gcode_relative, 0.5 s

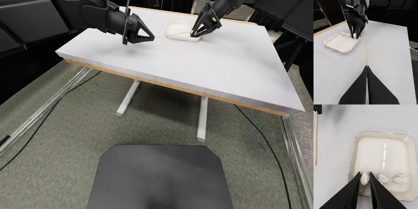R 689 -125 16, 7 60 -80, 99 -12 0, 23. L 595 48 46, 16 -88 -44, -98 -18 1, 1. Base. Camera 219 24 226, 51 0 -86, 2 -100 1

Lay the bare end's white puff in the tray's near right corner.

T1 G91 G1 X-1.2 Y-1.7 Z17.1 A0.7 B0.9 C0.2 S24.4
T2 G91 G1 X0.0 Y0.0 Z0.0 A0.0 B0.0 C0.0 S0.0
